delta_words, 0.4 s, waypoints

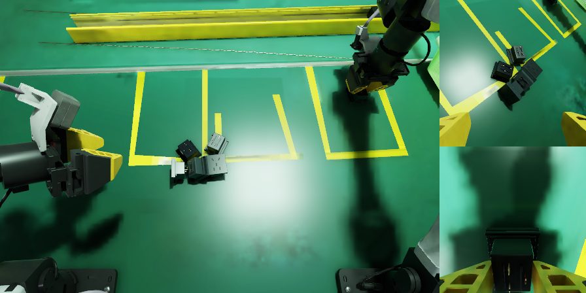R 343 528 381, -1 100 -4, 100 1 6, 27. L -188 391 160, 71 57 41, 69 -43 -59, 71. Camera 563, 0 92 39, 100 0 0

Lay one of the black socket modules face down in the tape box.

R down 1 away 2 tipaway 0 close 27 L right 0 tipaway 0 close 1
